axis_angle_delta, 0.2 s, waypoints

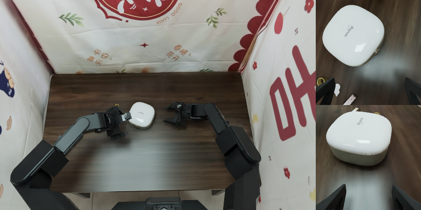R 539 -38 38, 14 87 -47, 99 -15 1, 60. L 475 159 100, 27 -50 -82, -96 -24 -16, 90. Camera 56 24 1254, 40 -2 -91, -2 -100 1

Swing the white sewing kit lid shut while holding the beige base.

right position: 0.0 0.1 0.1; rotation: 0.89 0.45 -0.11 0.7; gripper: 6.0
left position: 0.2 -1.0 1.2; rotation: -0.56 -0.62 -0.55 1.9; gripper: 9.0
